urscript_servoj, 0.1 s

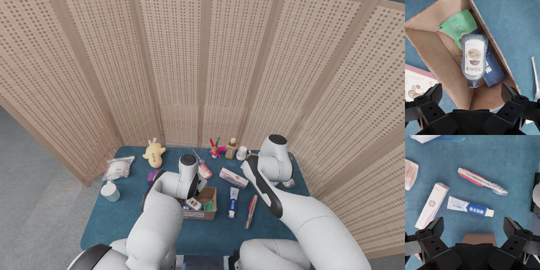R joints 0 -40 -1 -153 -1 112 45, 329 -259 314, -2 0 -100, -100 2 2, 85. L joints 2 -31 -33 -161 -22 133 66, 312 86 205, 1 0 -100, -84 55 -1, 85. Camera -97 47 1138, 67 -2 -75, 0 -100 3
servoj([-0.0008, -0.6949, -0.0156, -2.6753, -0.0163, 1.9586, 0.7902]) # right
rq_move(0) # right
servoj([0.0400, -0.5355, -0.5706, -2.8115, -0.3798, 2.3215, 1.1592]) # left
rq_move(0) # left

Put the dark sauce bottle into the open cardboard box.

servoj([0.0387, -0.5490, -0.5613, -2.8025, -0.3762, 2.2902, 1.1619]) # left
